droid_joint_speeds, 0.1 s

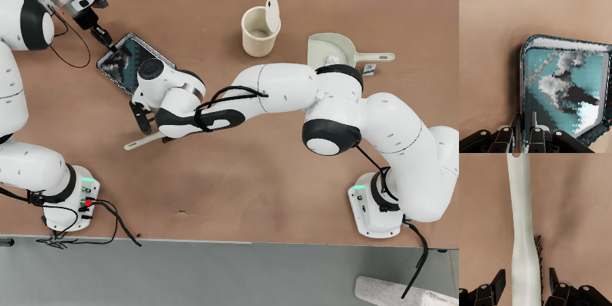R joints 65 54 10 -71 -3 121 -45, 206 190 57, -10 1 -99, 88 47 -9, 58. L joints -12 44 15 -99 -38 108 65, 546 448 19, -38 -47 -80, -50 -62 61, 16. Camera -190 -8 1175, 27 -1 -96, 2 -100 1

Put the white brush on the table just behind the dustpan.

[0.00, 0.00, 0.00, 0.00, 0.00, 0.00, 0.00, 0.81, -0.01, 0.00, 0.02, 0.04, 0.03, -0.03, -0.04, 0.68]
